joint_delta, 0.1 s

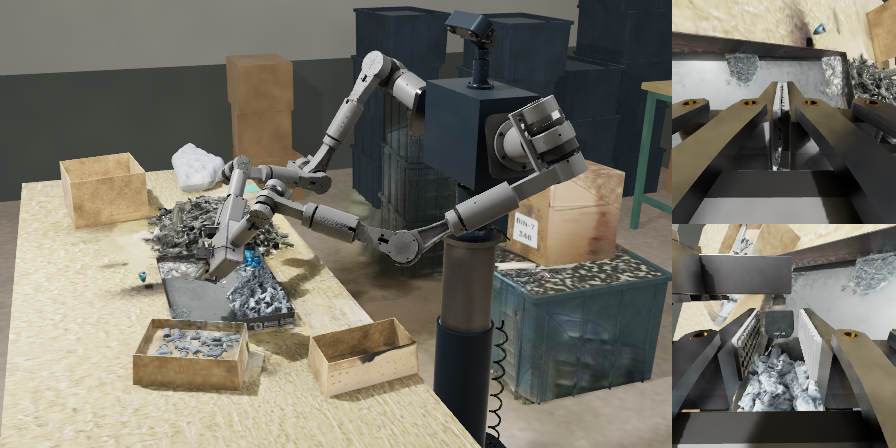R joints -56 95 95 -78 49 68 9, 620 -18 99, 39 70 -60, 26 -71 -65, 30. L joints 21 99 -78 -45 -53 63 -24, 655 -3 108, 26 -70 -66, -26 -71 65, 1. Camera 942 1674 845, -32 -88 -34, -94 35 0

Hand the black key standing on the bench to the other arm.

R496495501485502511508501 L500500500500500500500499
